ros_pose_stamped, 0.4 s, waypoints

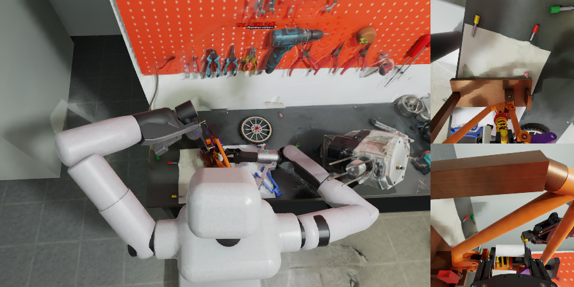R 346 -19 179, 13 99 -6, 9 4 99, 45. L 361 50 216, 3 -27 -96, 95 31 -5, 11. Camera -117 42 1152, 47 -3 -88, -5 -100 1
right_pose: {position: {x: 0.3459, y: -0.0190, z: 0.1786}, orientation: {x: 0.079, y: 0.722, z: 0.687, w: 0.015}}
right_gripper: {position: 0.0450}
left_pose: {position: {x: 0.3613, y: 0.0504, z: 0.2162}, orientation: {x: 0.577, y: 0.805, z: -0.100, w: 0.092}}
left_gripper: {position: 0.0106}

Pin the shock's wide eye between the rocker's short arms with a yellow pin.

right_gripper: {position: 0.0308}
left_pose: {position: {x: 0.3645, y: 0.0397, z: 0.2163}, orientation: {x: 0.578, y: 0.804, z: -0.100, w: 0.092}}
left_gripper: {position: 0.0000}
